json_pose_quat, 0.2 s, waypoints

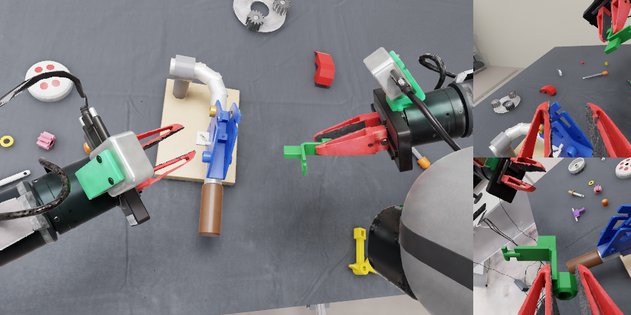R 287 -15 341, -4 86 -50, 79 -28 -55, 16. L 294 161 327, 46 -88 -11, -88 -44 -19, 26. Camera 153 198 700, 31 -25 -92, -10 -97 24
{"right": {"position": [0.287, -0.015, 0.341], "rotation": [0.455, -0.775, -0.389, -0.203], "gripper": 0.016}, "left": {"position": [0.294, 0.161, 0.327], "rotation": [0.290, 0.597, -0.445, 0.601], "gripper": 0.026}}

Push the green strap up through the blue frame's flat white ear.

{"right": {"rotation": [0.454, -0.776, -0.389, -0.203], "gripper": 0.000}, "left": {"position": [0.277, 0.137, 0.326], "rotation": [0.228, 0.490, -0.542, 0.644]}}
